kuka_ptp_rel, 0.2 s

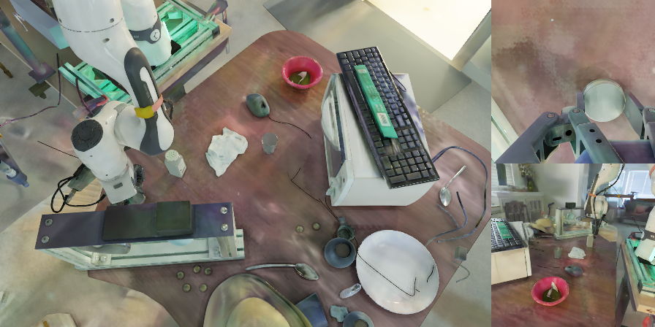R joints -35 35 -10 -132 30 167 -93, 323 -386 35, 2 -2 -100, -34 94 -2, 44. Camera 812 -442 965, -30 34 -89, 76 65 -1

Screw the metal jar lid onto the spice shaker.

PTP_REL {A1 1.29, A2 -2.30, A3 -1.40, A4 -1.58, A5 -0.83, A6 -0.88, A7 0.66}
GRIP(3.9)
